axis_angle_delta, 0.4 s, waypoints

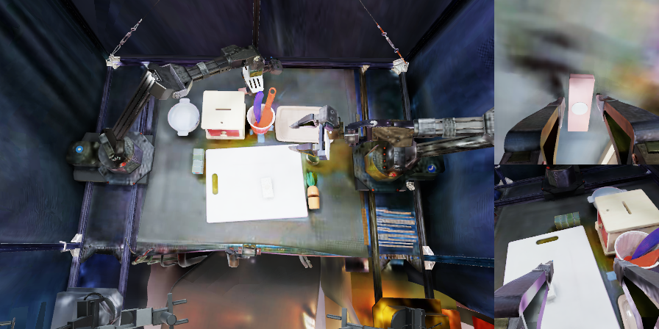R 24 -120 229, 4 92 -38, 99 -9 -11, 63. L 307 18 16, -1 1 -100, -96 -29 1, 33. Camera -285 1 1036, 26 2 -96, 3 -100 -1

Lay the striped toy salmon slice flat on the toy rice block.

left position: 0.1 0.0 -0.3; rotation: -0.03 -0.01 -1.00 5.6; gripper: 3.3
